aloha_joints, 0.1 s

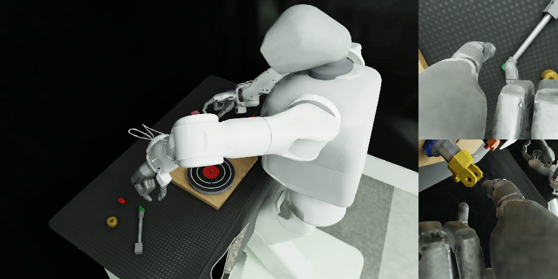R joints 73 -52 -20 80 -56 -28 23, 469 -118 124, 9 86 -50, -99 11 0, 33, tips -44 -76 197, -40 -114 196, -21 -77 97, -3 -80 91, 17 -87 79. L joints 118 -50 -59 95 -64 15 -38, 405 383 138, -38 27 -89, 86 46 -22, 24, tips -43 84 194, -41 114 193, -20 80 101, 0 82 92, 19 85 84. Camera -75 837 1086, 35 -61 -71, -86 -51 1
[2.051, -0.864, -1.028, 1.663, -1.114, 0.269, -0.669, 0.24, -0.043, 0.084, 0.194, -0.041, 0.114, 0.193, -0.020, 0.080, 0.101, 0.000, 0.082, 0.092, 0.019, 0.085, 0.084, 1.278, -0.902, -0.342, 1.397, -0.985, -0.484, 0.402, 0.34, -0.044, -0.076, 0.197, -0.040, -0.114, 0.196, -0.021, -0.077, 0.097, -0.003, -0.080, 0.091, 0.017, -0.087, 0.079]

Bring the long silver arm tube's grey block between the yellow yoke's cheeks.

[2.028, -0.877, -1.028, 1.637, -1.117, 0.236, -0.649, 0.27, -0.043, 0.085, 0.194, -0.041, 0.113, 0.193, -0.020, 0.080, 0.101, 0.000, 0.082, 0.092, 0.019, 0.086, 0.084, 1.276, -0.902, -0.340, 1.397, -0.986, -0.483, 0.401, 0.37, -0.044, -0.076, 0.197, -0.040, -0.114, 0.196, -0.021, -0.077, 0.097, -0.003, -0.080, 0.091, 0.017, -0.087, 0.079]
